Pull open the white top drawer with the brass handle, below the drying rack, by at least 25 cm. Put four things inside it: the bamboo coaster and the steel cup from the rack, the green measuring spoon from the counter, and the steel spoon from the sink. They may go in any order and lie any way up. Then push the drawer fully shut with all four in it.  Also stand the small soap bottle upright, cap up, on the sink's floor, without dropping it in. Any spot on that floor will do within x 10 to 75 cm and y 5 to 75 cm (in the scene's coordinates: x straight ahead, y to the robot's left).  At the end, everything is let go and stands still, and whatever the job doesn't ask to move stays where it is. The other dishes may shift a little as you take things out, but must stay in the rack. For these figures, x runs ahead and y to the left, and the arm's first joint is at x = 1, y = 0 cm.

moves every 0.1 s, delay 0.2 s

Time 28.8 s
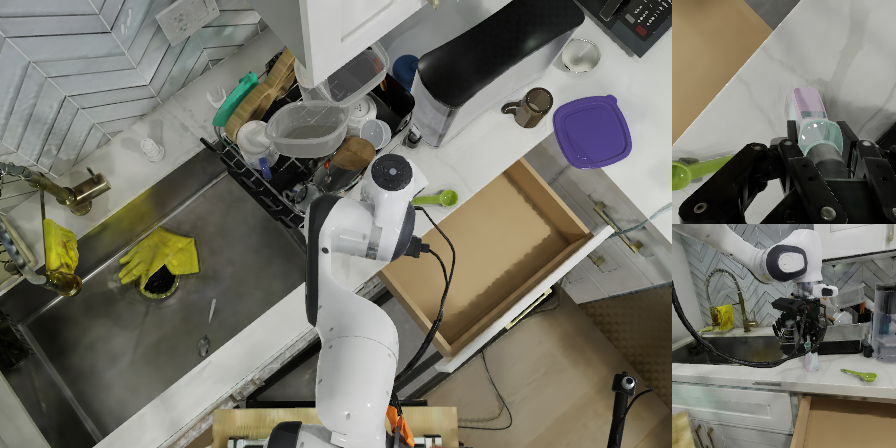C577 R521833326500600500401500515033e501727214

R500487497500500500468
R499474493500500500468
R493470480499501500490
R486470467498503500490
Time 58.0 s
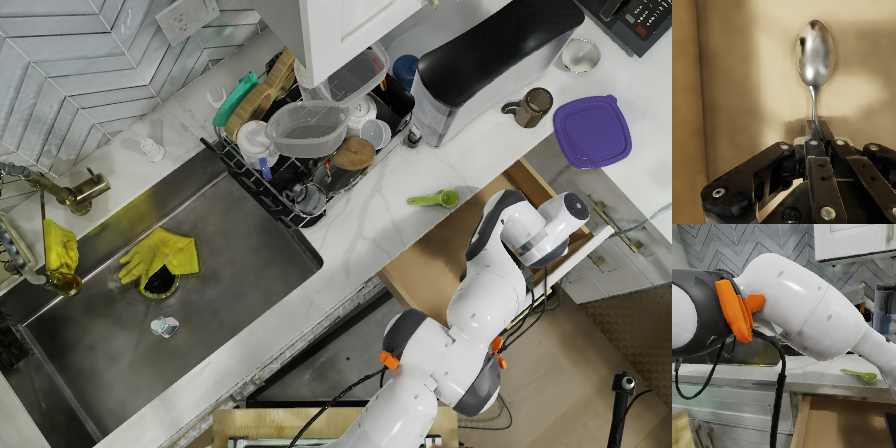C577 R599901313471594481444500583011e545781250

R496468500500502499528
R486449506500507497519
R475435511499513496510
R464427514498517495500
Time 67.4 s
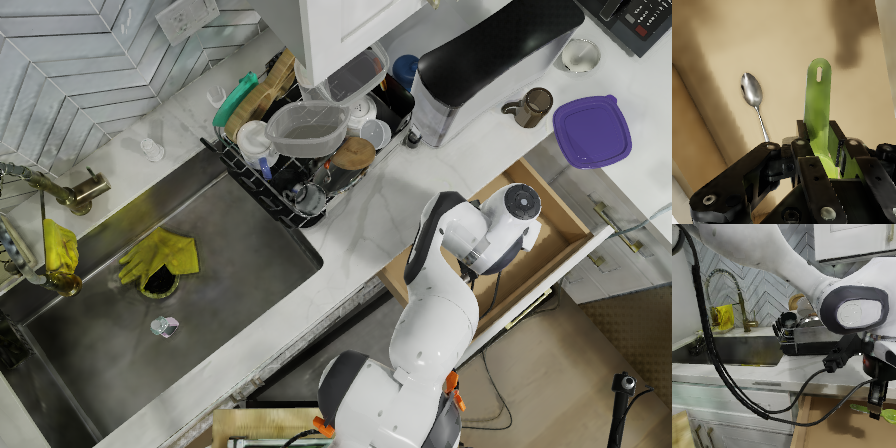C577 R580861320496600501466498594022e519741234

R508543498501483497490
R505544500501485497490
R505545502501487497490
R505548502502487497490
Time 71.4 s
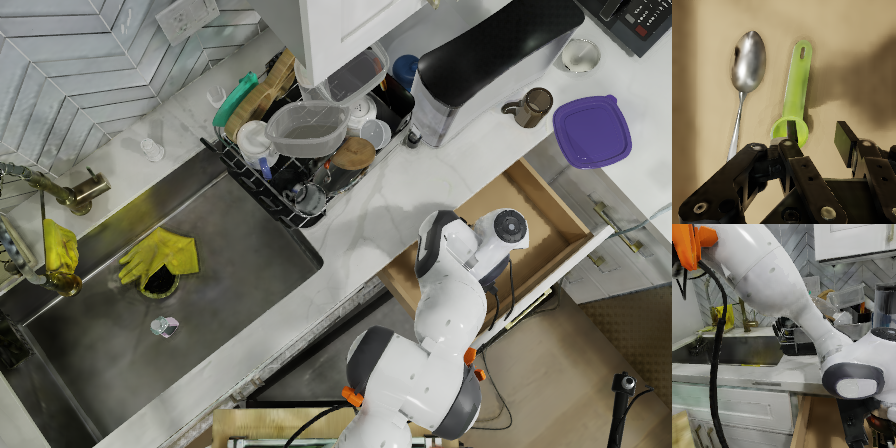C577 R581884323497599511424491564038e528750239

R459443475505481503500
R453438476507478503500
R451432476507476503500
R450429476508476502500
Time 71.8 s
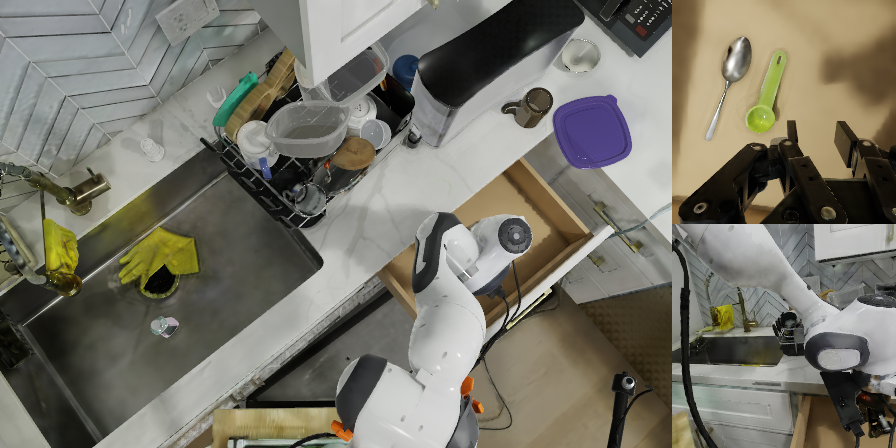C577 R571865321491598518412484545038e522738226

R450430476508476501500
R449433478509476500500
R449437479509476499500
R449441482509476498500
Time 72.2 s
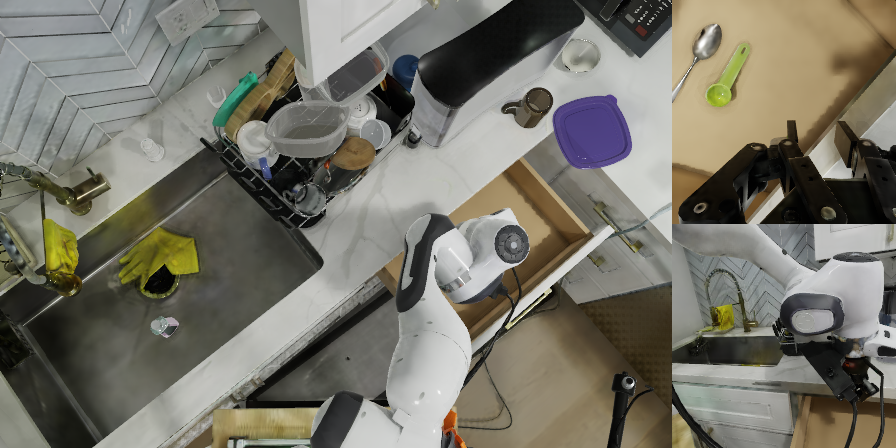C577 R560847320486596525405480523038e514730216

R449444484509476498500
R448447487509476498500
R447450489510476497500
R446454491510476497500
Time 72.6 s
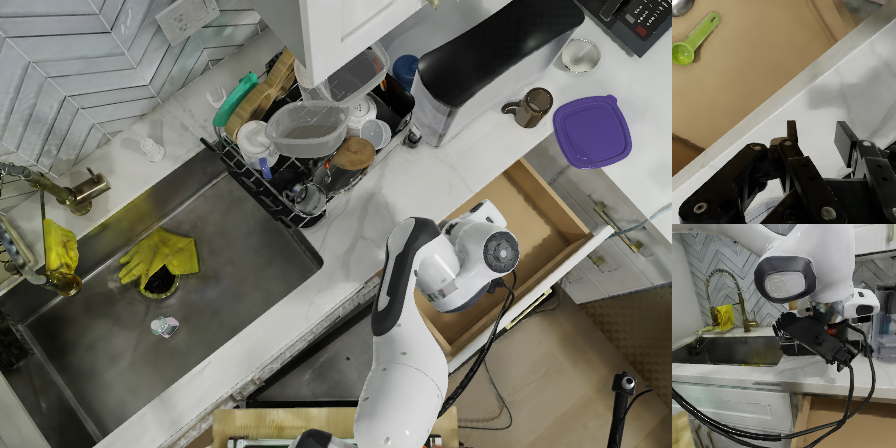C577 R546830320481593532402481497038e504725204

R445456493510476496500
R443460495510477496500
R442462496511477496500
R444469496510479497500
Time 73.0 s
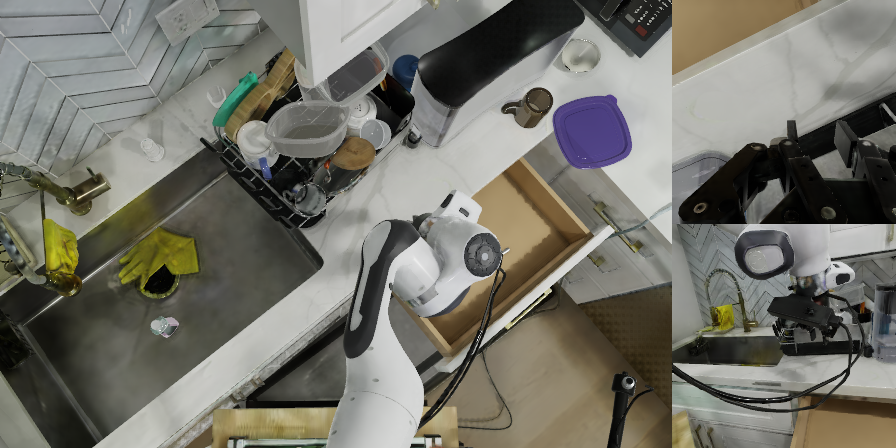C577 R531816323477590538405488471038e497723196

R448475495509481498500
R454480495507483498500
R455484495506484499500
R455486495506485499500
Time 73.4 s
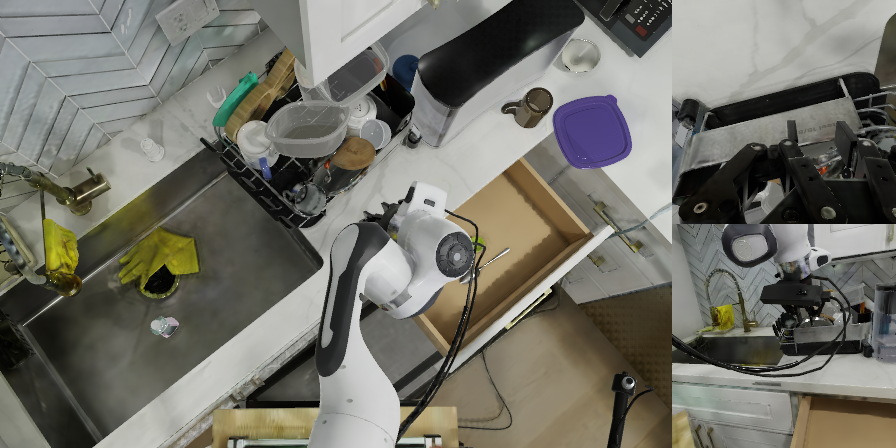C577 R514806326471586543414496449038e493723190

R457488495505486499500
R464491494504489499500
R470494494504490500500
R475496494503491501500
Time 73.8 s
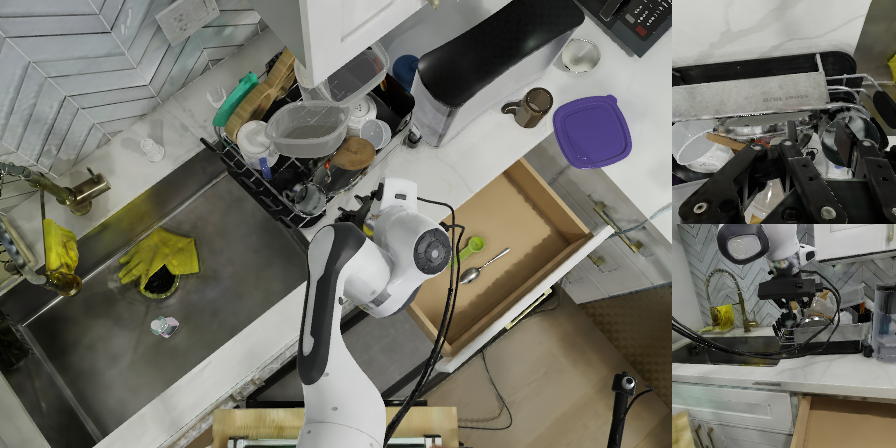C577 R502803327466584543422501438038e492723188

R479498494503493501500
R483500493502494501500
R485500493502495501500
R487501493501496500500
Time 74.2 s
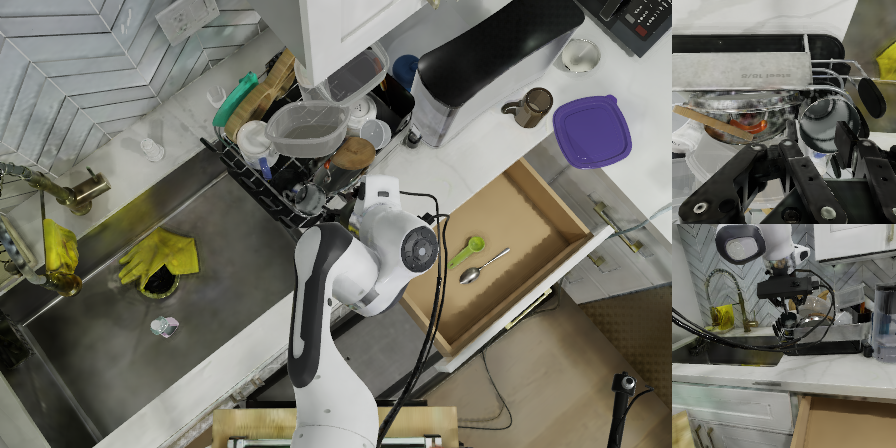C577 R496802328462582543427503432038e492723187

R488501493501496500500
R488501494501496500500
R489501494501496501500
R491501494
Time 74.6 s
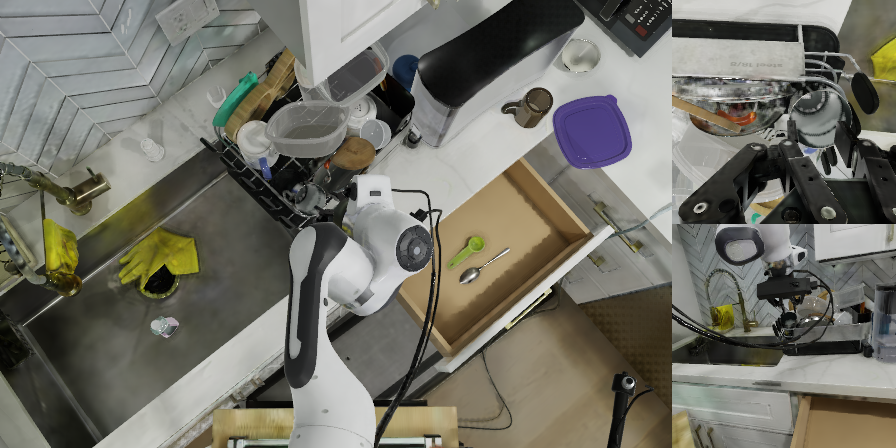C577 R493801328461581543430504429038e492723187

R494501494
R497502494
R498502494
R498502494
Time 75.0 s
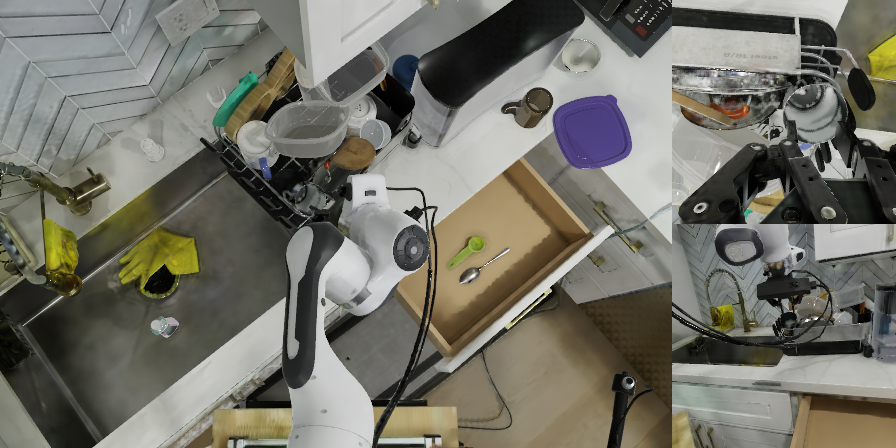C577 R491801328460581543431504428038e492723187

R498502494
R498501494
R499500495
R500499495
R500498496
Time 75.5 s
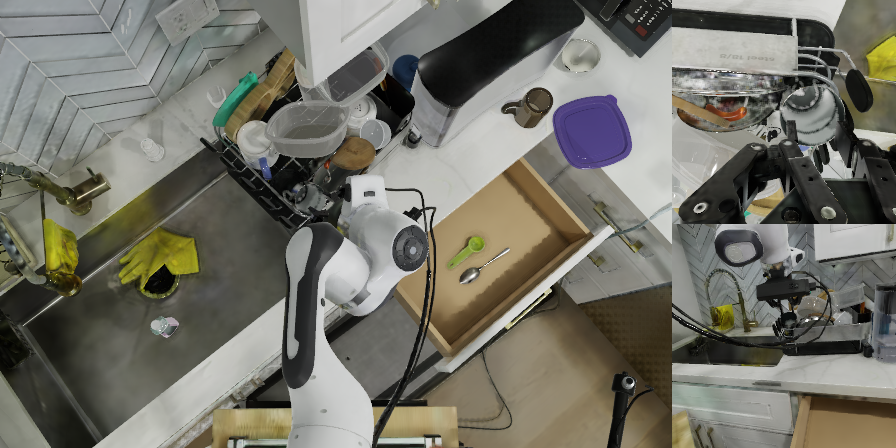C577 R491802327459581543431504427038e492723187

R500498497
R500498498
R499499498
hold
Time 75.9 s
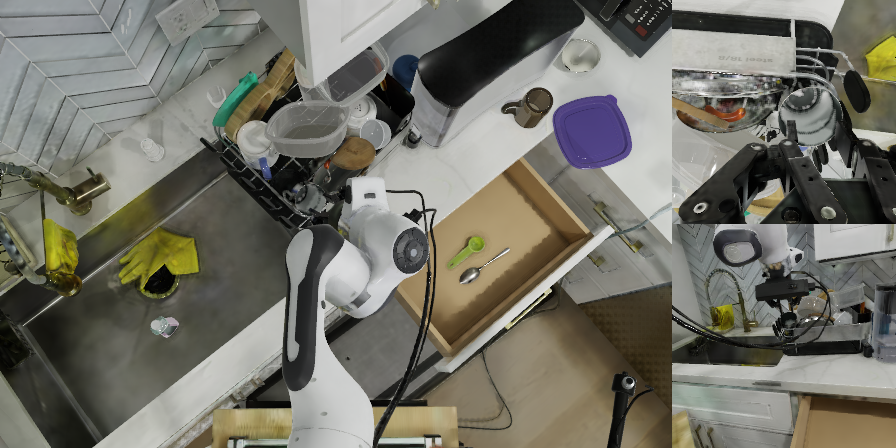C577 R491802327459581543431504428038e492723186

hold
hold
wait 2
R500501501500500500540
R500501501500500500540
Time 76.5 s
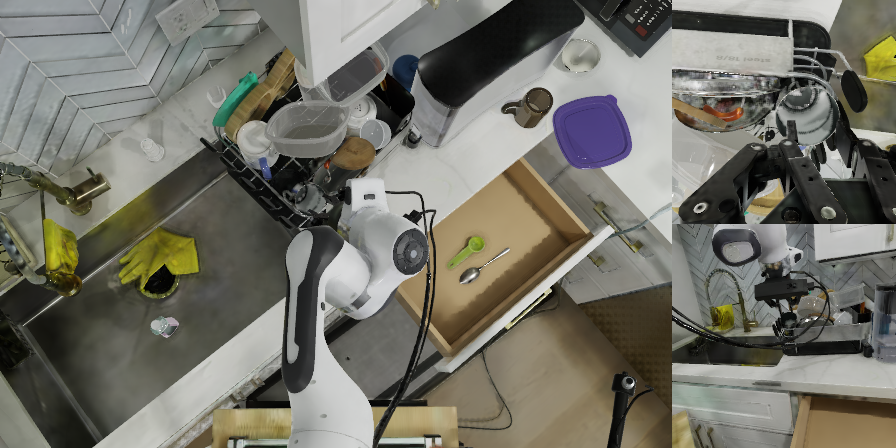C577 R490802326459581543431503427038e492723186

R496508505500500500540
R492515509500500500539
R490521512501500500530
R490524516501501500521
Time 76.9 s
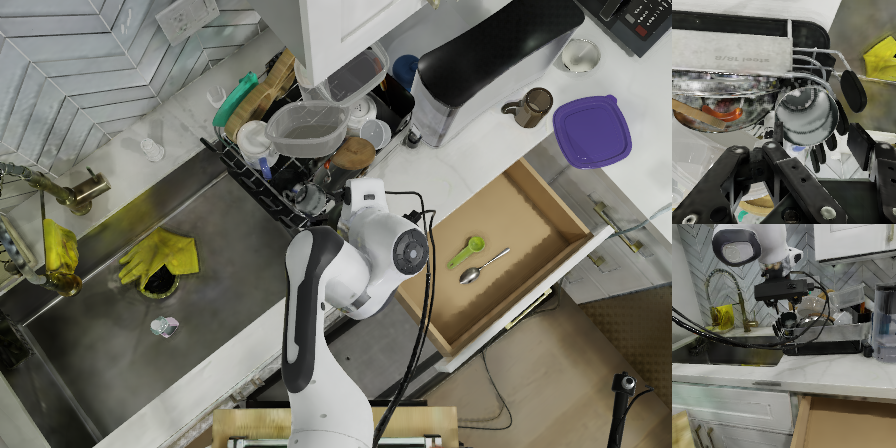C577 R489802326458581542432503427067e492723187

R492524518502501499512
R496518516
R497515515
R497512513
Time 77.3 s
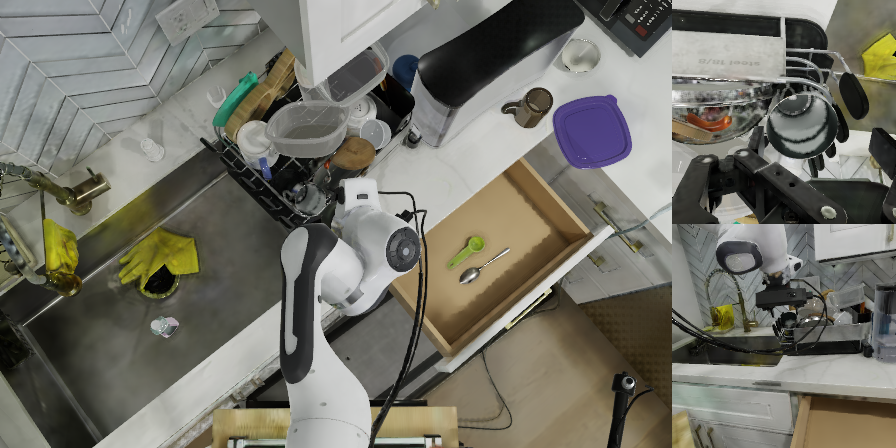C577 R486809328457580542432502427088e493723190

R497511513
R497511513
R497512513
R497512513
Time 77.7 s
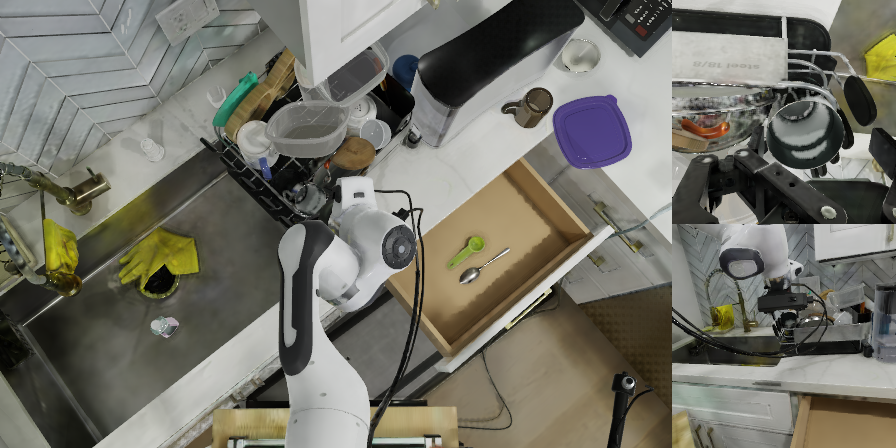C577 R485811329457580542432502427088e494723192

R498511512
R499508511
R500506510
R500504510
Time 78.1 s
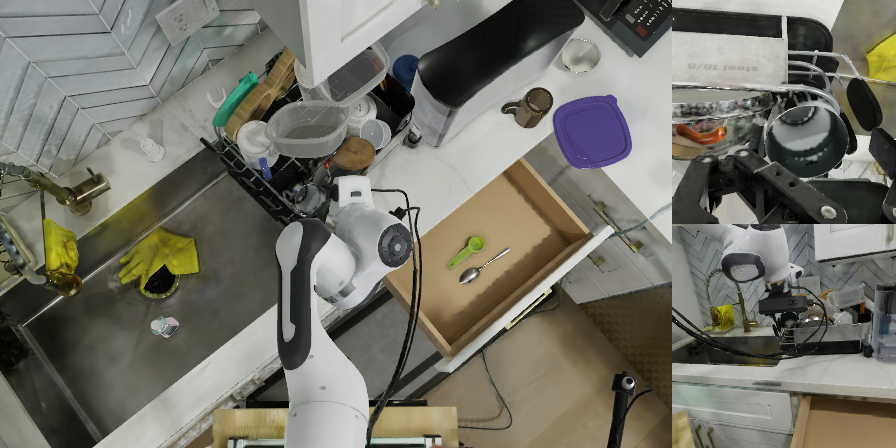C577 R484813330457580542432502427088e494723193

R501503510
R501503509
R500503508
R500502506
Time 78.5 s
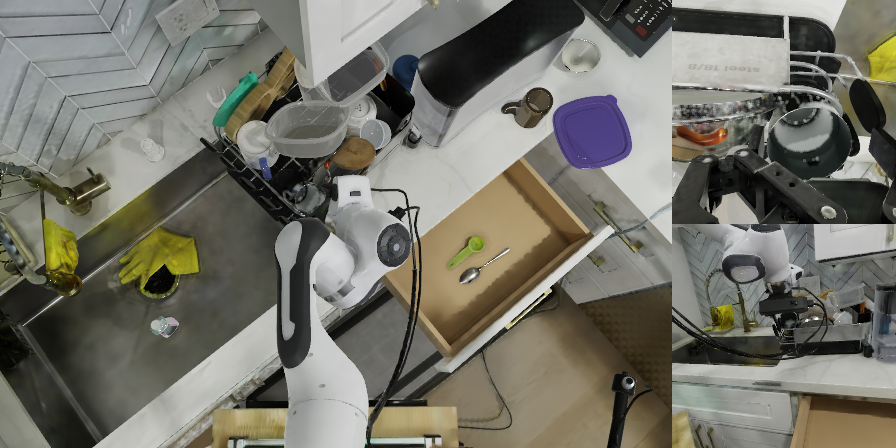C577 R484813331458580543431503427088e494723194

R500501505
R500499503
R500498503
R500497502
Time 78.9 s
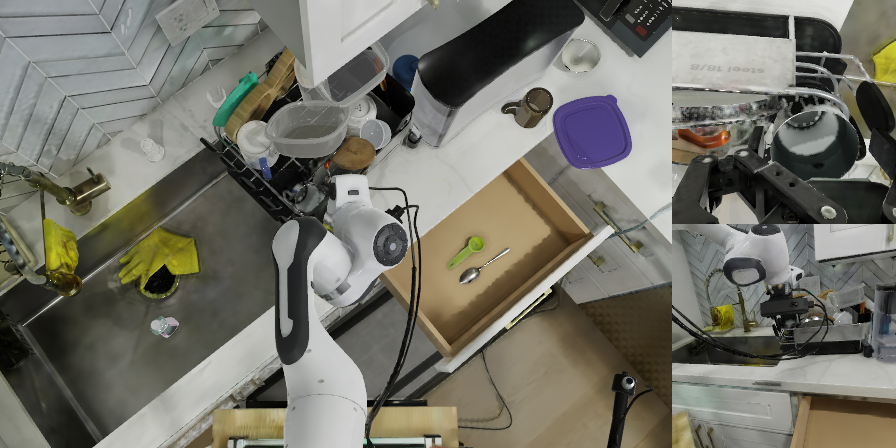C577 R484814332459580543431504428088e494723195

R500498501
hold
hold
hold
